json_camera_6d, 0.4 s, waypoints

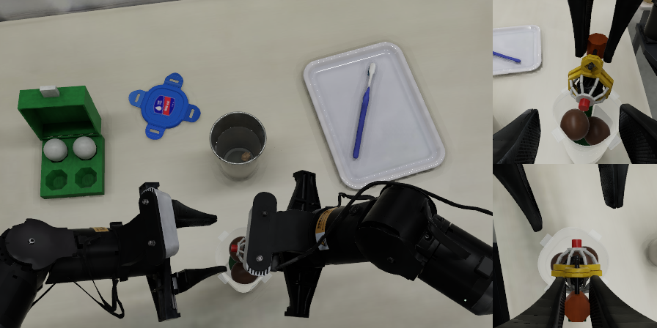R 26 104 674, -50 22 84, 10 -95 31, 16. L -47 103 686, 81 2 58, 20 93 -31, 58. Camera 914, 0 -31 -95
{"right": {"position": [0.026, 0.104, 0.674], "rotation": [-0.862, -0.234, -0.450, 0.096, -0.947, 0.307], "gripper": 0.016}, "left": {"position": [-0.047, 0.103, 0.686], "rotation": [0.544, -0.370, -0.753, 0.201, 0.929, -0.311], "gripper": 0.058}}

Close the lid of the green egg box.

{"right": {"position": [0.027, 0.104, 0.675], "rotation": [-0.863, -0.232, -0.449, 0.096, -0.947, 0.306], "gripper": 0.011}, "left": {"position": [-0.112, 0.024, 0.706], "rotation": [0.530, -0.647, -0.549, 0.563, 0.752, -0.342], "gripper": 0.052}}
